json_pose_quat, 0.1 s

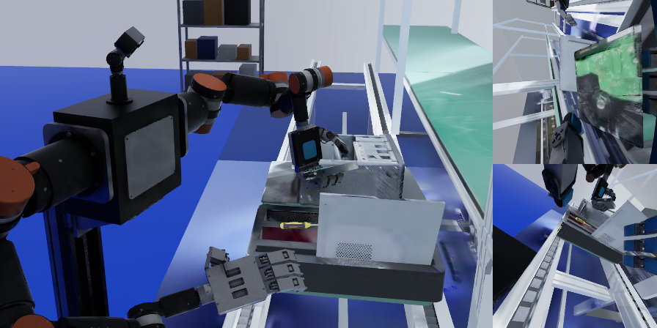R 483 -95 223, -32 72 -62, -95 -25 20, 122, tips -101 -39 148, -152 -184 137, -123 -202 134, -93 -218 133. L 557 462 337, 86 -51 5, -18 -39 -90, 54, tips -101 60 138, -108 129 141, -80 143 138, -51 155 133. Base. Head 26 43. Camera 962 -1178 935, -38 86 -34, 91 41 0
{"right": {"position": [0.483, -0.095, 0.223], "rotation": [0.188, -0.684, 0.584, 0.394], "gripper": 0.122, "thumb": [-0.101, -0.039, 0.148], "index": [-0.152, -0.184, 0.137], "middle": [-0.123, -0.202, 0.134], "ring": [-0.093, -0.218, 0.133]}, "left": {"position": [0.557, 0.462, 0.337], "rotation": [0.211, -0.463, 0.510, -0.694], "gripper": 0.054, "thumb": [-0.101, 0.060, 0.138], "index": [-0.108, 0.129, 0.141], "middle": [-0.080, 0.143, 0.138], "ring": [-0.051, 0.155, 0.133]}, "base": [0.000, 0.000, 0.000], "head": [0.449, 0.749]}

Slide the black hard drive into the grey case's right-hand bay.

{"right": {"rotation": [0.187, -0.684, 0.584, 0.394], "gripper": 0.125, "thumb": [-0.101, -0.040, 0.148], "index": [-0.151, -0.184, 0.137], "middle": [-0.122, -0.201, 0.135]}, "left": {"position": [0.558, 0.491, 0.354], "rotation": [0.164, -0.424, 0.535, -0.712], "thumb": [-0.101, 0.061, 0.138], "index": [-0.107, 0.128, 0.140], "middle": [-0.079, 0.142, 0.138], "ring": [-0.051, 0.155, 0.134]}, "base": [0.000, 0.000, -0.002], "head": [0.448, 0.747]}
